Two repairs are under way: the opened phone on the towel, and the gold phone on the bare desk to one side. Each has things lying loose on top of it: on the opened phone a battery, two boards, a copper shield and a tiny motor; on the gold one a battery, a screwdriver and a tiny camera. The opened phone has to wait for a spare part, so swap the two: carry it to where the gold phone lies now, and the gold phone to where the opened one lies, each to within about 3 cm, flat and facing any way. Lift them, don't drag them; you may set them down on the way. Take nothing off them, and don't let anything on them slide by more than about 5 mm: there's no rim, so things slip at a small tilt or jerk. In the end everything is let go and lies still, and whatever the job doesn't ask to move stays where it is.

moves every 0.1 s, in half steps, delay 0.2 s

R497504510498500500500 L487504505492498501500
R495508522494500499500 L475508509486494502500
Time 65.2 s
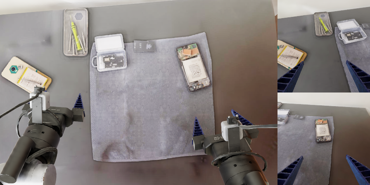C583 R546694262485560579598499520104e565650146 L435699279507562578600499491104e430659162

R491516543486498496500e534526581 L453510518478488501500e452496561
R489520559478496495500e546530616 L441516521472482501500e438490579
R484518569479492493500 L434512526473480503500
R483520571479494493500 L436514526474476501500
R486522569477496493500e514504633 L439514525478470499500
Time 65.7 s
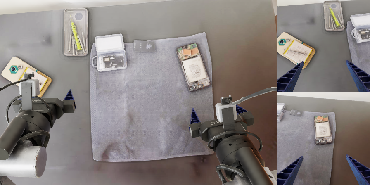C583 R543699272485571569597499522104e569654164 L424703282498577564600499504104e423658175

R486522569474496495500e514492635 L443514523480468498500e475478570
R488522567475494493500 L452514516482466496500e474476561
R487522561478496495500 L456510515486470498500
R491514541486498496500 L477508509492482499500
R494512530488498497500 L479506508494482497500
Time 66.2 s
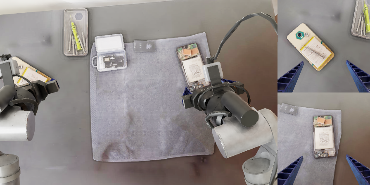C583 R540705289486585552597500526104e570654193 L410706287485586548595499532104e420654191

R490512529488498499500e497478556 L481506504494480497500
R490510531490498499500e499476556 L483504506494482497500e491486525
R497510526492498497500 L487504505494486497500e485486520
R496506514494498497500 L490502503496492500500
R497502508 L492504503496488500500
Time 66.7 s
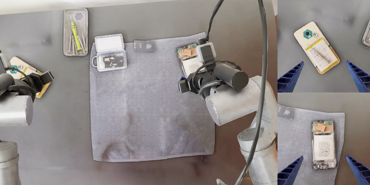C583 R539708296488589543596500527104e568650207 L405707289479589541589499546104e420651198

R498504504 L488506503496480500500
R496504503 L487504505496480498500
R496502503 L490504503496484498500
R496500502 L488502503496480498500
R496500500 L490504501496474498500e497486524
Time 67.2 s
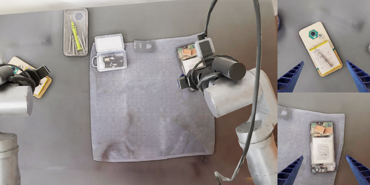C583 R539708297488590542596499527104e567648210 L403708290475590536582500558104e420649203

R496500500e509494505 L492502503496476498500e495484522
Re511494505 L494502499496474500500
L498500500498466498500
L502502498498466498500
L500500498496468498500
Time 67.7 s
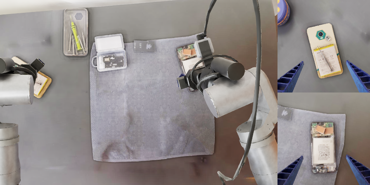C583 R538709297488590542596500528104e568648210 L401708290469591526564500577104e422646208

L500502498498480498500
L500500500500490500500
Le490494503
Le488494503
hold
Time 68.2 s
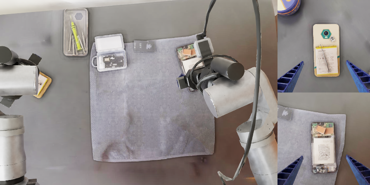C583 R538708297488590542596500528104e568648210 L401708290467592521551499586104e424643212

hold
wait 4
R500506504 L498506504
R497512508 L493512507
R495526511 L488524513
R492538517 L486536518
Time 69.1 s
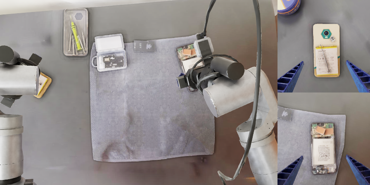C583 R538709298488590543596500528104e568647211 L400710290466592520551500586104e423642214

R496540514498500500494 L488538513498498500494
R497536510498502500494 L493534507498498500494
R498524504498500500495 L496522503500500500494
R498516500 L498514502
R498508500500500500488 L500508502500500500488
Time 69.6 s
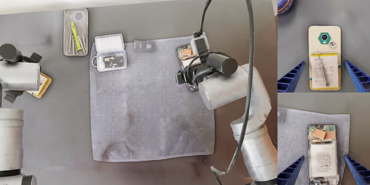C583 R537717301488590542596500527098e565647213 L398718293466592520550500586097e424639217

R496506498500500500489 L502506500500500500490
R496504498500500500483e510496503 L502500502500500500484
R498504498500500500489e512494503 L500500502500500500488
R502502500500500498482 L500500500500500500481e488498499
R500500498500500500487 L500500500500500500486e488500497
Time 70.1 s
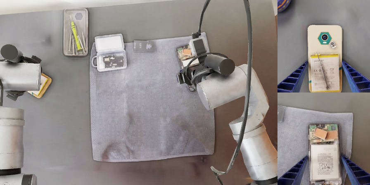C583 R537718302488590542596500527076e565646214 L398719293466592519550500586078e424638218

R502494498500500500490 L500494500500502502486
R502490498500500500490 L500488500500502500486
R500480500500500500490 L500478504
R500472500 L500470504
R500472502 L500472504
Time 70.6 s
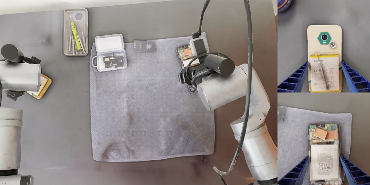C583 R537717301488590542596500527075e567646214 L398717293466592519551501586078e423638217

R500474504 L499476506
R500484504 L500484504
R500492504 L500492504
L500496504
hold
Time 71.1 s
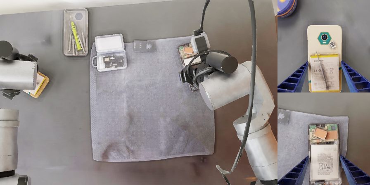C583 R537712301488590542596500527075e567645214 L398713293466592519551501586078e422639217

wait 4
R497500496500498500490 L502498498
R493500491 L505498493502502500490
R485502476500488500490 L513502477500510500490
R478504463498478500490 L520504468500518500490
R475504455498470500490 L524502465500526500490
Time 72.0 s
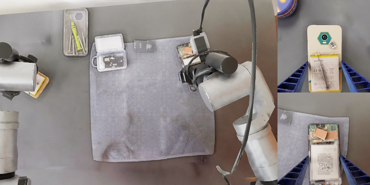C583 R535711300486590542595500530075e568646213 L399712291467592521553500585078e421641213

R474504452500466498490 L527500463500530500490
R470504452500466498490 L525500463500530500490
R466504451500466500490 L525500463500532500490
R463502457500466500490 L523500462502532500490
R463504457500466500490 L523500462502532500490
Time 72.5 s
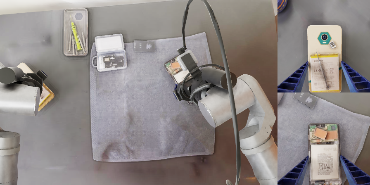C583 R527712288475590536582500557075e572647209 L405712282474592528574500568078e416648200

R458502463500464500490 L525502461500532500490
R456504466498464500490 L525500463500532500490
R451502474500464500490 L525500463500532500490
R450502478500466500490 L525500463500532500490
R448502482500466500490 L525500463500532500490
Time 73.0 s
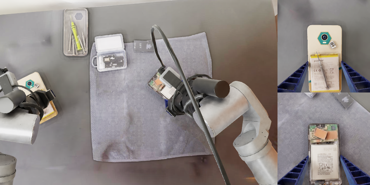C583 R516712280465590527560500580075e573647209 L411712273483592535590500544078e411651187

R445502485500464500490 L525500461500532500490
R445502491498466500490 L525500461502532500490
R444502495498466500490 L525500463502532500490
R444502499500466500490 L525502461500532500490
R446504499500466498490 L527500463500532500490
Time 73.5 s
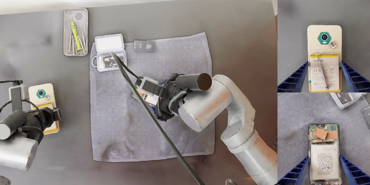C583 R503712277458590514532500595075e567644215 L417712264494592539599500516078e405650177

R445502501500466500490 L529502463500532500490
R443502501500464500490 L531500463500532500490
R447508502498466500490 L531500463498532500490
R447514502498468500490 L532500466500532498490
R463524504500480498490 L534500468500532498490
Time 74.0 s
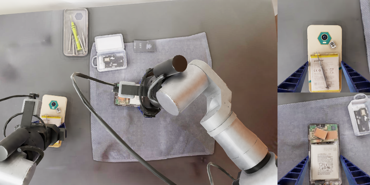C583 R489712277456590500501500600075e557640224 L424712254505592539599501486078e400647169

R478534499500492498490e471478521 L534502466500532500490
R492530497e492482515 L536500472500532500490
R506522501 L538502470498532500490
R506514501 L539500475500532500490
R502508498 L541500475500532498490
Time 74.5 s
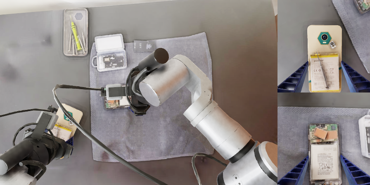C583 R483718278456590497491499600075e549635229 L432712247516592535591500458078e396644166

R500504498498498500514e503488510 L541500477500532498490
R500504498498498500509e505484513 L541500477500532500490
R508500503500500498516 L545498481500532500490
R506496499500500498510 L544498483500532498490
R502484498500500500516 L544500485500532498490
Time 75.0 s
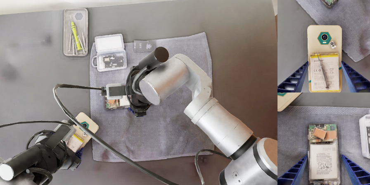C583 R483718278456590496491500600087e550633231 L443713241526592529575500433078e393642167

R502476498500500500510 L544500487500532500490
R510462497500500498505 L546500489500532500490
R516450498e541478513 L544500489500532500490
R538464499e553480509 L544500489498532500490
R557486497 L545500491498532500490e516512530
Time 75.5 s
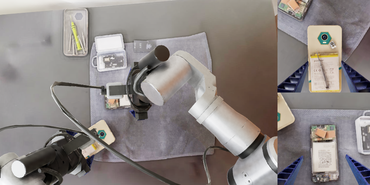C583 R484709277456590496492501600102e556631231 L454712238533592521552501415078e394642173

R567502492 L547500494500532500490e520512531
R563504492 L545502491500532500490
R565504494 L545502491500530500490
R559504493 L541500493498526500490
R539504495 L529500495498516498490
